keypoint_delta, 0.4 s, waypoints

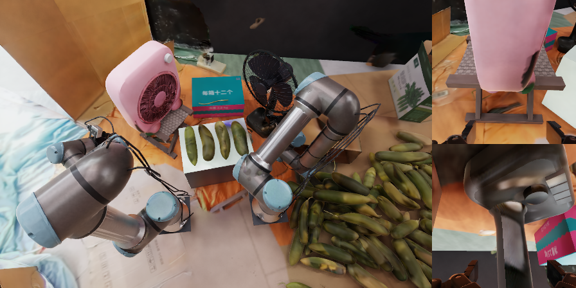R 331 1088 775, -16 47 87, -99 -4 -16, 87. L -483 930 517, 41 71 58, 83 -1 -56, 87. Camera 1249, -2 89 46, 100 2 0

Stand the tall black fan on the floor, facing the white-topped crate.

R501500498502500500493500497 L499499500504500497497501503
